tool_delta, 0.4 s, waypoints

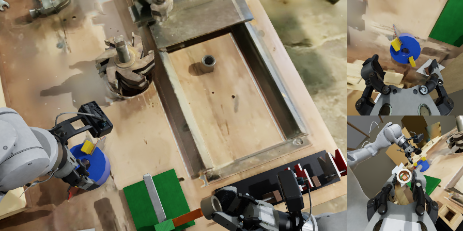R 80 628 32, -94 -20 27, 9 63 77, 39. L -204 694 127, 12 99 10, 63 1 -78, 119. Camera 798, 0 95 32, 100 0 0

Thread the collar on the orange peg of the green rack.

R491500506499499499461 L500500500499500500501
